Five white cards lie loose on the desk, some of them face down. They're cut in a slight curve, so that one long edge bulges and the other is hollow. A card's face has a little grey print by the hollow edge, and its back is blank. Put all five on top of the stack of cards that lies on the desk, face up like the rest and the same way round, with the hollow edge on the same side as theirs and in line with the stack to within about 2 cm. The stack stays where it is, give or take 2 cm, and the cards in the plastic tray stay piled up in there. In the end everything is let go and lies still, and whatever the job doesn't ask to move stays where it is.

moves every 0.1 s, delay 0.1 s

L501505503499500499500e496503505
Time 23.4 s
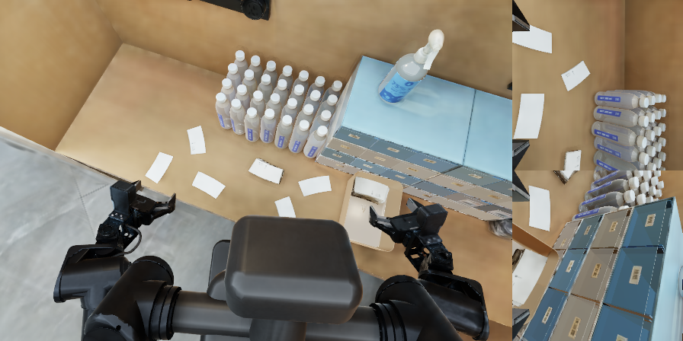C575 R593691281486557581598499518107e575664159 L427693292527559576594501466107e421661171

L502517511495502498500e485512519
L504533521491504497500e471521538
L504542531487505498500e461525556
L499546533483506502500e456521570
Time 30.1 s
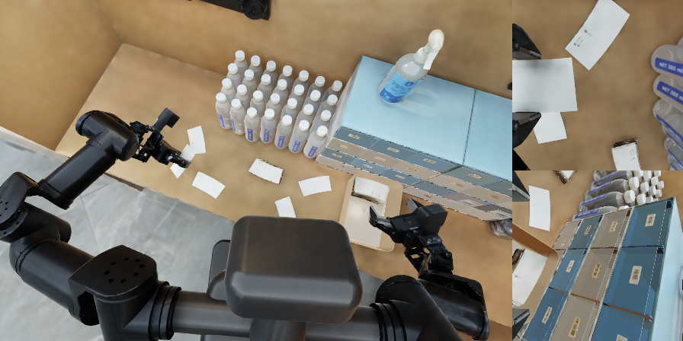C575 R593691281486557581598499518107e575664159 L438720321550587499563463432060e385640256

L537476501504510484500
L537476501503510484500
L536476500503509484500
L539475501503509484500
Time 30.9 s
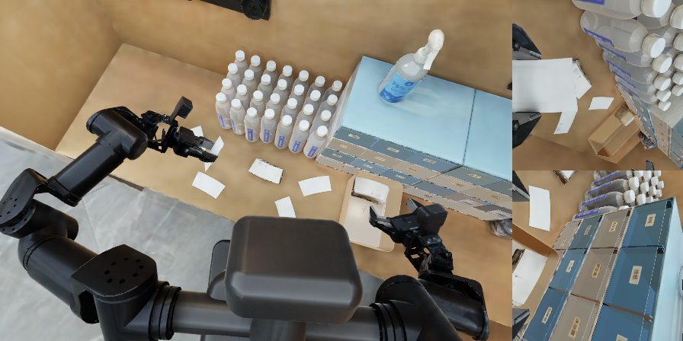C575 R593691281486557581598499518107e575664159 L467701321580558487524450417060e387643259

L539475502503510483500
L539475502503509483500
L538475501503509484500
L538474501503510483500
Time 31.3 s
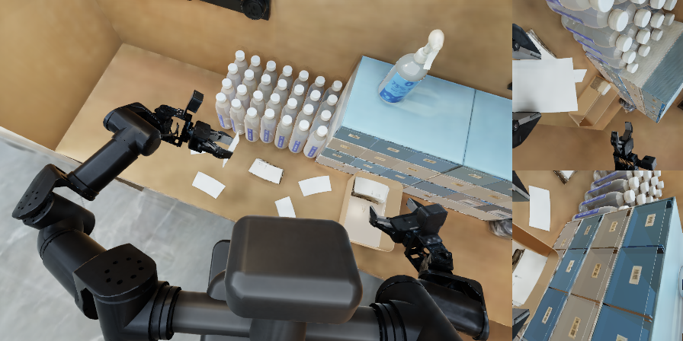C575 R593691281486557581598499518107e575664159 L484690321590536476497450413060e394649264

L538474502503510483500
L538475502503509484500
L538475501503509484500
L538475501503510483500
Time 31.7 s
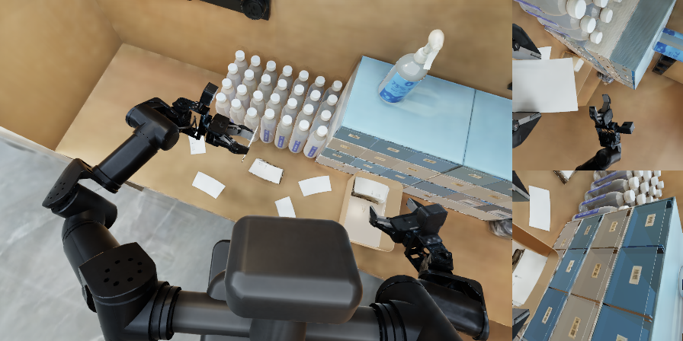C575 R593691281486557581598499518107e575664159 L497681321592518465476456414060e402655269

L531480501502508486500
L524485501501505490500
L512492501501502495500
L506497500
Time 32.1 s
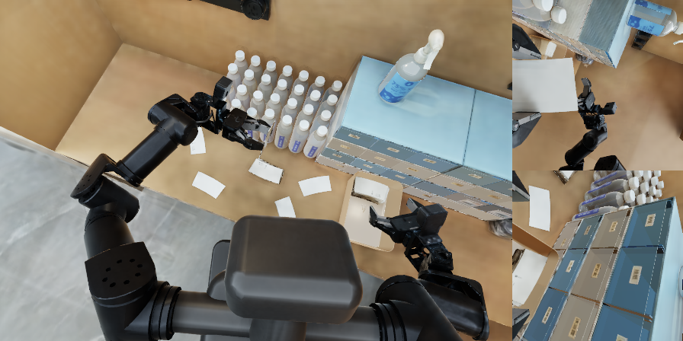C575 R593691281486557581598499518107e575664159 L508674320590503457461463416060e412659274

L503499500
L504499499
L500500500
L500500500
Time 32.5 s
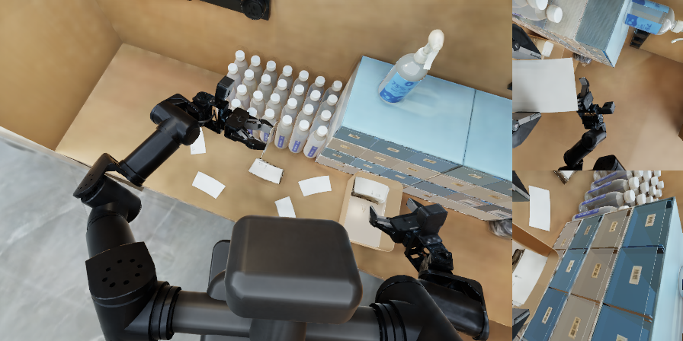C575 R593691281486557581598499518107e575664159 L509673321590503457460464415060e413659274

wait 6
R497500503501499501500e501502502
R487500512503497504500e503507507
R473500524506493509500e507514515
R460498535509490513500e510520523
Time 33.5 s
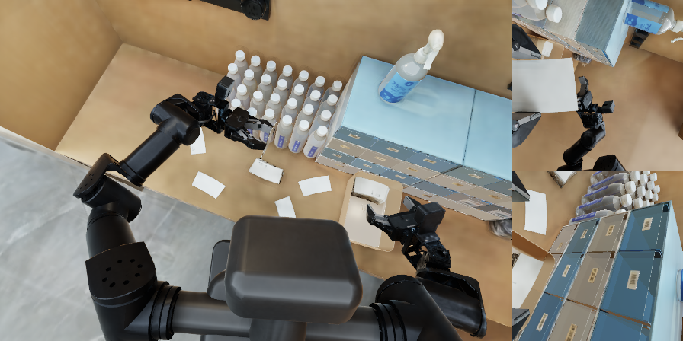C575 R589691284481554582598502521107e575666161 L509673321590503457460464415060e413659274

R448496542511487516500e512524530
R437491546512484518500e514527538
R429487546512482519500e516527544
R423484543511480518500e518525549
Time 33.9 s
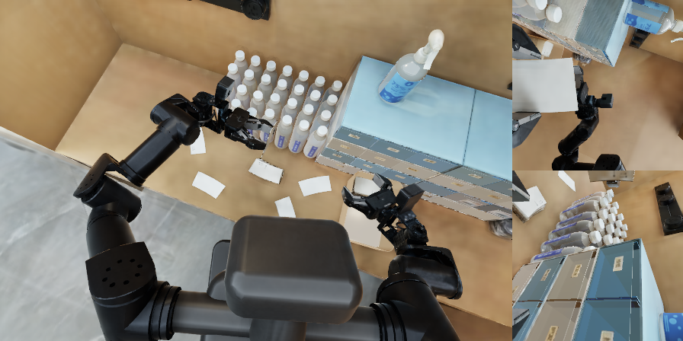C575 R564688302451530582587521544107e581675175 L509673321590503457460464415060e413659274

R421483537510479517500e518522552
R423483530509479515500e518518553
R427486522507480513500e517513553
R433490516505481511500e517508552
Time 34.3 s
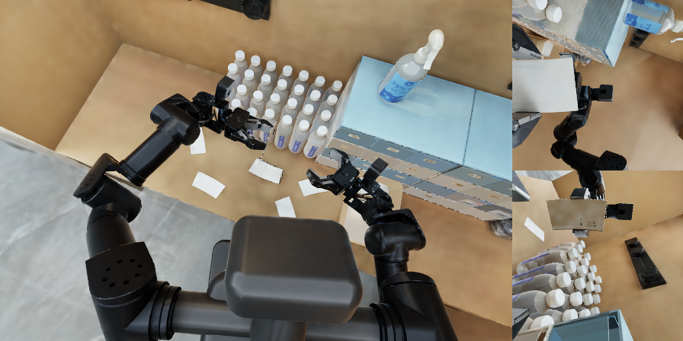C575 R534682314425507566565532569107e588682194 L509673321590503457460464416060e413659274

R441495511503482508500e516504549
R451500507501485505500e515501544
R461503504501488503500e513498537
R471506502500490501500e511497530
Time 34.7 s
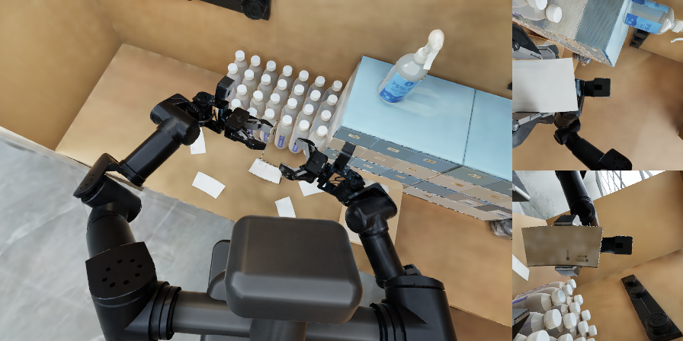C575 R513681317413498549545536582107e593684210 L509673321590503457460464416060e413659274

R481507502500493500500e508497522
R490503502500496500500e505498514
R496502500e502499506
hold
